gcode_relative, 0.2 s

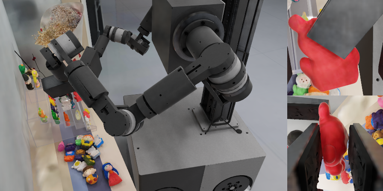R 483 51 204, 46 77 -44, -7 -46 -88, 16. L 484 79 211, -14 -52 -84, -97 -7 21, 56. Base. Head 0 55. Camera 385 914 829, -14 -78 -62, -98 18 0

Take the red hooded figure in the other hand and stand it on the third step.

T1 G91 G1 X0.0 Y0.0 Z0.0 A0.0 B0.0 C0.0 S12.5
T2 G91 G1 X1.4 Y3.4 Z7.3 A-2.3 B-0.5 C0.8 S56.4
